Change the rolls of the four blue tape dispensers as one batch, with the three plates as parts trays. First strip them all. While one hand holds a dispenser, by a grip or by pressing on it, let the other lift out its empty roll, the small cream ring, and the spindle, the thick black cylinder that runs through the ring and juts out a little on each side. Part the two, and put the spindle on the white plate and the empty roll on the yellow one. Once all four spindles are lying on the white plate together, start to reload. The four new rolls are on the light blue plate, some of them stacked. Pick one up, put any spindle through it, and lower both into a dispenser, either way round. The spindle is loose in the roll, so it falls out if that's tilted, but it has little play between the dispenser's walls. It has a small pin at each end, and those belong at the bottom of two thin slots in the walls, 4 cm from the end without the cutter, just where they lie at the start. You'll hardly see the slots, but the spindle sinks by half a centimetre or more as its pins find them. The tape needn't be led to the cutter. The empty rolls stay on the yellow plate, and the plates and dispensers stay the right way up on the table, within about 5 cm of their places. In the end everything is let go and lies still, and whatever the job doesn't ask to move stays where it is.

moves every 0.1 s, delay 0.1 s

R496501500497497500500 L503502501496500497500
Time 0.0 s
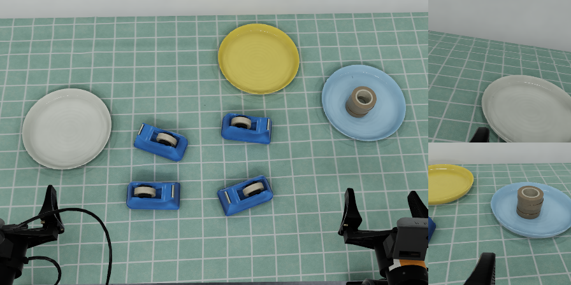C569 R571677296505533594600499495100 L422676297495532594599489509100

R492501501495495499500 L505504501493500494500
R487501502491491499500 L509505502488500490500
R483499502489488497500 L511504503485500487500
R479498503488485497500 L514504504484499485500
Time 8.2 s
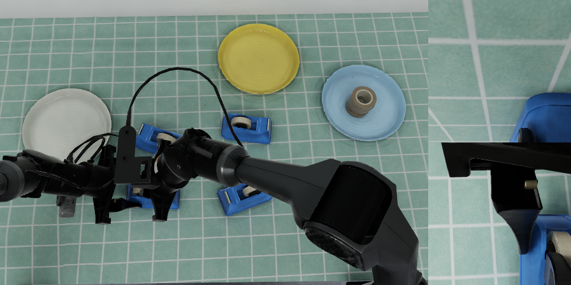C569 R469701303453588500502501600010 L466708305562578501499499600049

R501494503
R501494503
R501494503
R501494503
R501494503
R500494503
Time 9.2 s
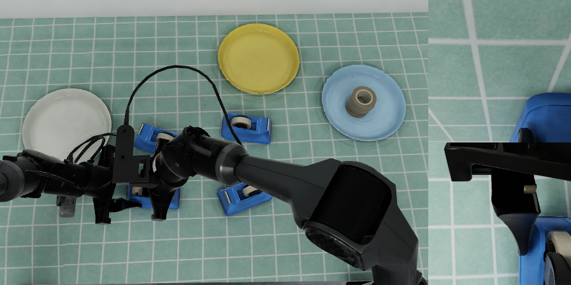C569 R468700303453588500501501600010 L466708305562578501499499600049

R501498500
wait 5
R501500502 L500501500499500500494
R501499504 L500501500499500500494
R501500503 L500501500500500500495
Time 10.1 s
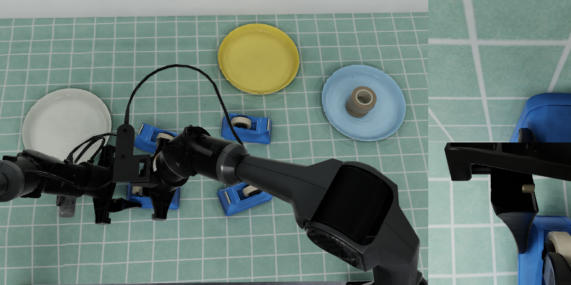C569 R469700303453588500501501600010 L466708305562578501499499600049

R500500502 L500501500500500500505
hold
hold
hold
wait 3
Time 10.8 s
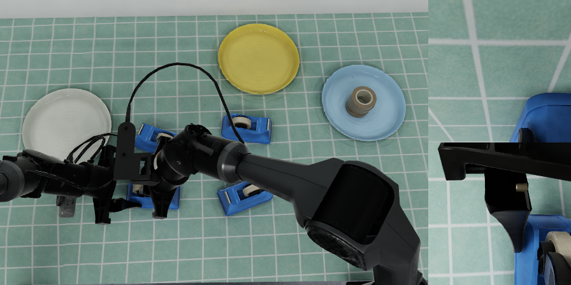C569 R469700304453588500502501600010 L466708305562578501499499600049

R500499501
R500497502
R500492501
R500487499
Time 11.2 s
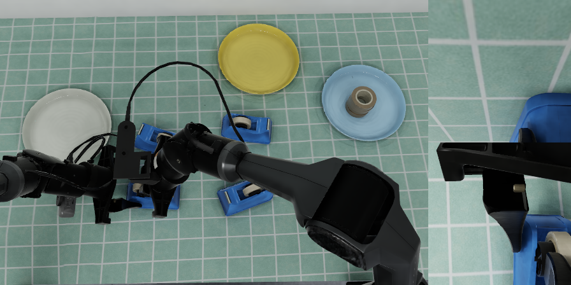C569 R469699304453588500502501600010 L466708305562578501499499600049

R500482499498500500490
R501479500496500500490
R507472502494505500491
R512465504491510501491
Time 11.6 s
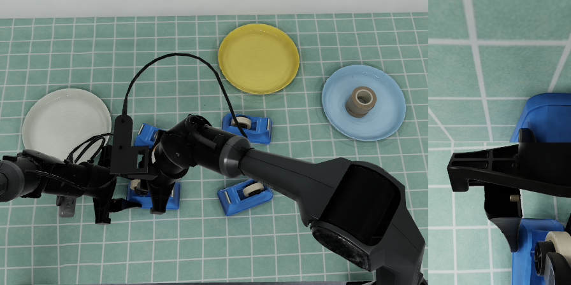C569 R469692305453588497502504600010 L466708305562578501499499600049

R509474503493509501491
R516478506496511501491 L500500500500500500524
R524480508498514501491 L500500500500500500524
R527482508498515501491 L502497501500500498513
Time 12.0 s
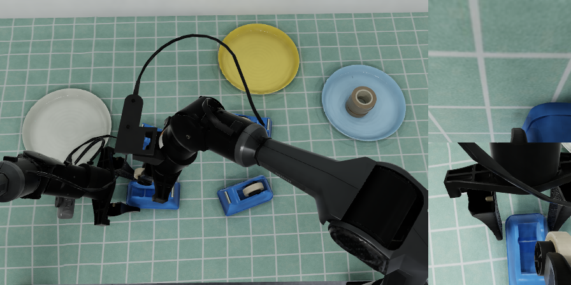C569 R473682308451587500514509599010 L463711303558581499500501600070

R532484510499517501490 L502483504501499496500
R536486512499518500490 L498475505501499496500
R533489511500516500490 L496474505501499496500
R534488513501517501490 L496475505504502499500
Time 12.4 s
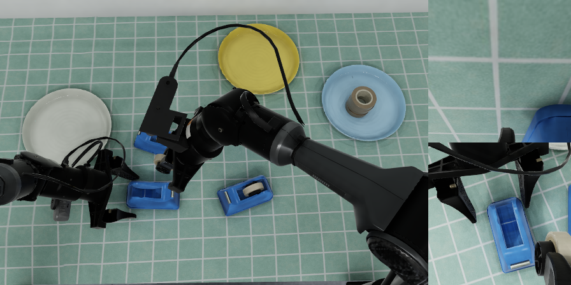C569 R484676311450586508533510594011 L462708302559581499501501600071

R535488513501517501490 L497475506508505501500
R532489513501516501490 L497477506509505502500
R534489514501517501490 L499480506511507503500
R536489514501518501490 L501483505513508504500
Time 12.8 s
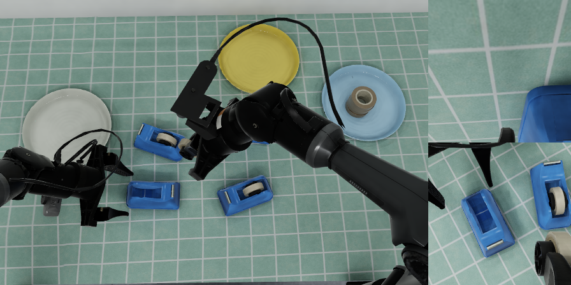C569 R494670316451586518549510587011 L460703302556583502507494600071

R533490512500516501490 L503485506513508503500
R534490513501517501490 L503486507514509504500
R536489513501517500490 L503487507515510504500
R534491511500516500490 L503488507514509504500
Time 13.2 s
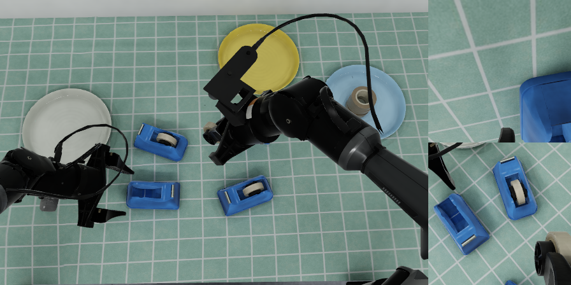C569 R505665321454584529565509576011 L461700303552585506518482597071

R534488511500516500490 L504487507515509504500
R534485510499517500490 L504487506515510505500
R531486508499516500490 L504487506514509504500
R519492505500510499490 L504487506515511505500
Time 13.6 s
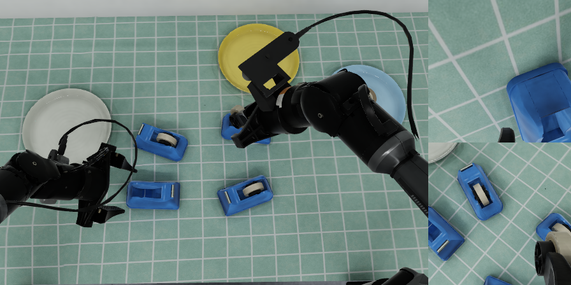C569 R516660325460584537578510562011 L462698303548587512530471591071

R508497502500505499490 L505486506517513505500
R503500501 L507485506519514506500
L507484506520515506500
L507484506520515506500
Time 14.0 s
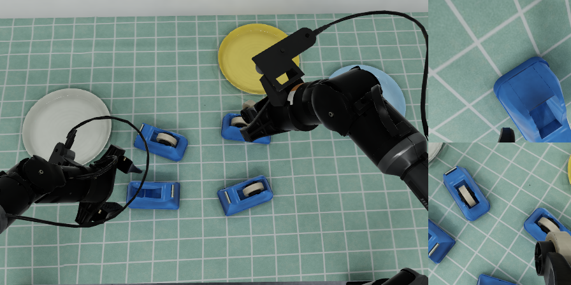C569 R517659325462584539580509559011 L463695304544588520546459578071

L507485505520515506500
L508485505520515506500
L508485505520515506500
L508485505520515505500
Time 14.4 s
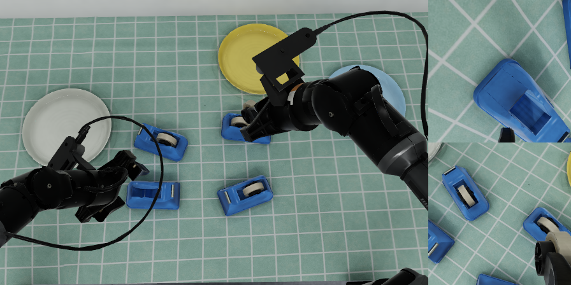C569 R518659326462584539580509559011 L466692304541586530563449559071

L508484505520515505500
L509484505520515505471
L510484505520514505471
L510484506520514505485
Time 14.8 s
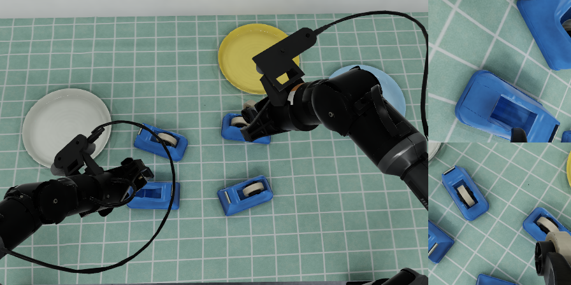C569 R518659326462584539580509559011 L468690305542582539575445536044

L510483506520514504500
L510482506521514504500
L511482505521514504500
L511482506521514504500
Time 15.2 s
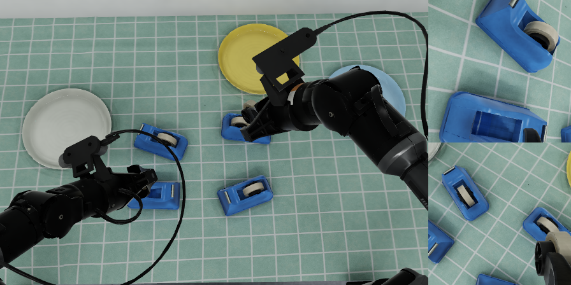C569 R518659326462584539580509559011 L471687305543576548583446511043

L512482506521514503500
L512481506521514503500
L513481505521514503500
L513480505522514503500
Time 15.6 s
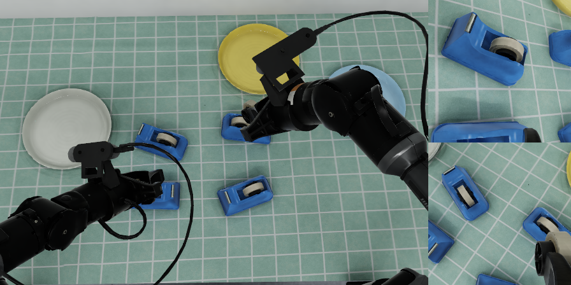C569 R518659326462584539580509559011 L475684306548569555586452486043

L513480505522514502500
L513480505522513502500
L514480505522513502500
L515480505522513502500
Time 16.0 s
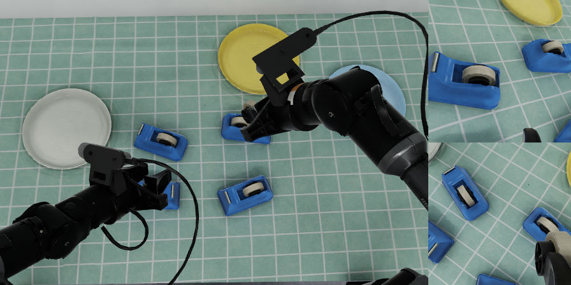C569 R518659326462584539580509559011 L479679307555557561584464459043

L515481505522513503500
L515482505522513503500
L516482505522513502500
L516481505522513502500
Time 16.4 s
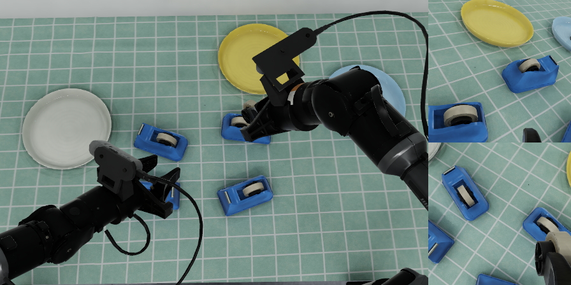C569 R518659326462584539580509559011 L483676309562545564577480440043

L516481505522513502500
L516480505522512501500
L516480505522512501500
L516480505522512500500
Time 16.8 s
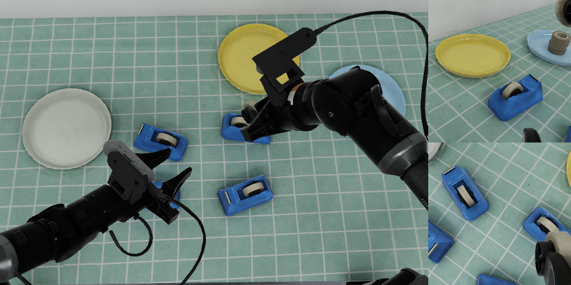C569 R518659326462584539580509559011 L488672309569535563568496427043

L516480505522512500500
L517479505522512500500
L518478506523512499500
L519475507523512498500
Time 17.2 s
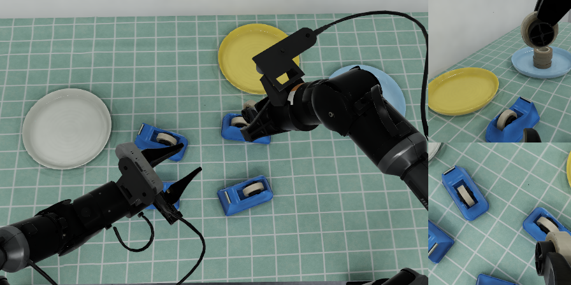C569 R518659326462584539580509559011 L493670309578524558556515419043

L520473508523512496500
L520476512516507496500
L519480516510503496500
L516484518505499497500
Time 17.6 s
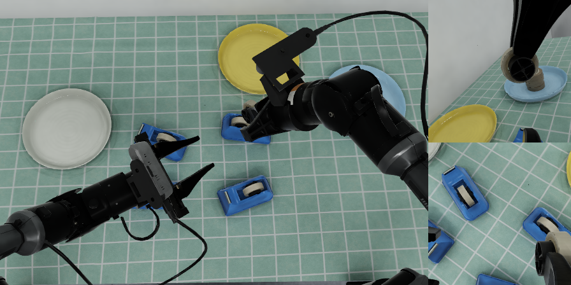C569 R518659326462584539580509559011 L499666312584514553547530417043

L514486516503498497500
L512488513502498497500
L510489512501498497500
L508490512501498497500
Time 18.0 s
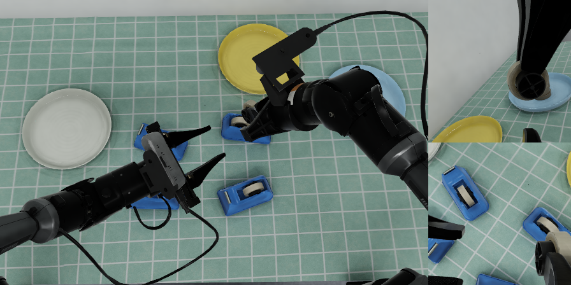C569 R518659326462584539580509559011 L503665315584513553547532418043

L508490512501497497500
L508490511501497497500
L507489511501497497500
L505489509501498497500
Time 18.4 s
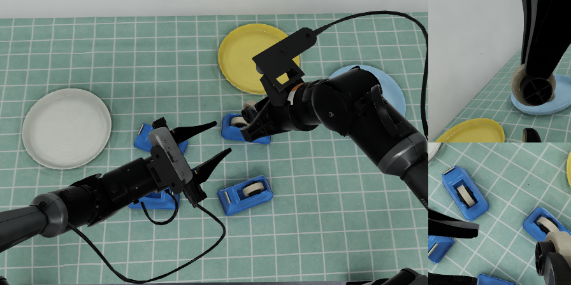C569 R518659326462584539580509559011 L505665317583512554548532418043

L503490507501498498500
L502490506
L501490505
L501489505500498497500
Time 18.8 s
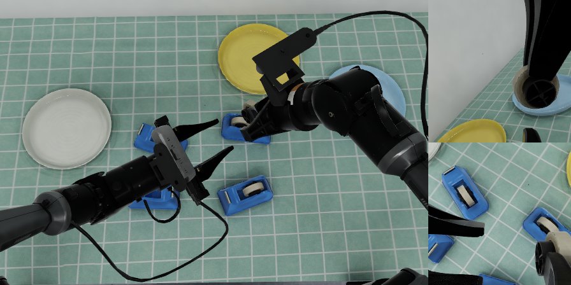C569 R518659326462584539580509559011 L506665318583512554548532419043

L501489505500499497500
L501491504
L500493503
L499495501
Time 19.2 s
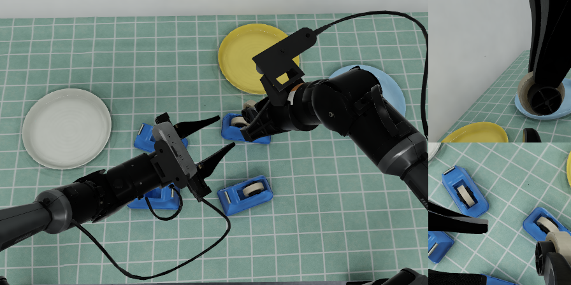C569 R518659326462584539580509559011 L506664319583511555550531419043

L499497501
L499498501
hold
hold
